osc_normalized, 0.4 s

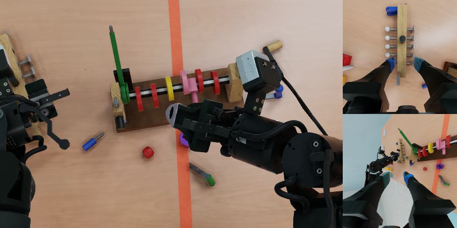R 246 -1 243, 47 71 -52, 8 -63 -77, 28. L 339 254 68, 48 15 -86, 31 -95 1, 39. Camera 40 25 918, 30 -2 -95, -6 -100 0

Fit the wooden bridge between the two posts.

[0.000, 0.000, 0.000, 0.000, 0.000, 0.000, 0.39, 0.037, 0.012, -0.134, 0.005, 0.009, -0.016, 0.16]
